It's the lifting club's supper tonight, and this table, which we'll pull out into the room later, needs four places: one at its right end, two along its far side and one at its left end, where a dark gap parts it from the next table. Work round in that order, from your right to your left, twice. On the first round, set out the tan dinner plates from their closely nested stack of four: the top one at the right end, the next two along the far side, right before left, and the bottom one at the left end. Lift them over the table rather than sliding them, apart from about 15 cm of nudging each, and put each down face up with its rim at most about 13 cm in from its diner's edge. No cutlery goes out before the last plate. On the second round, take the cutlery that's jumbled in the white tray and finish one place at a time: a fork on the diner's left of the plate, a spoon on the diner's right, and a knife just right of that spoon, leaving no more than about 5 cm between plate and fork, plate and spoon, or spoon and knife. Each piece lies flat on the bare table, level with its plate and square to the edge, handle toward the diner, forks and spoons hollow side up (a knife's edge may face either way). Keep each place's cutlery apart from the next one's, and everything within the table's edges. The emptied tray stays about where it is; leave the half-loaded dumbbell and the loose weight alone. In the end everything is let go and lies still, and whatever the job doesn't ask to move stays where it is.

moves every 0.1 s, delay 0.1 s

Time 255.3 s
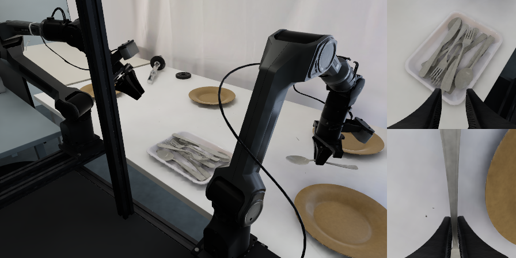C529 R583610400495600499487499401006 L454573435568573491486501401025

R532513488500524499500
R532514487500524499500
R531515486500524499500
R529516486500523499500
R526517486500521499500
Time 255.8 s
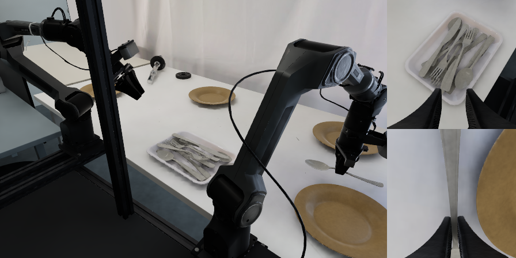C529 R595614395496600500454498411006 L454573435568573491486501401025

R524518486500519499500
R519522489500515500500
R515526492500512500500
R509520496500506499500
R505513499
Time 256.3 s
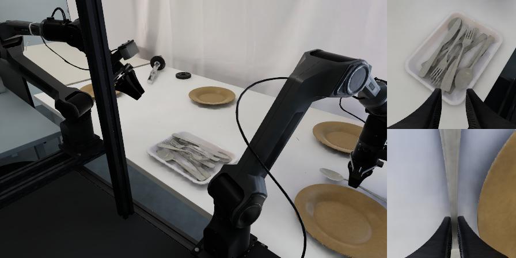C529 R603621389496600500434497424006 L454573435568573491486501401025

R503507501
R501506500
R500506500
R500506500
R500505500499500501515
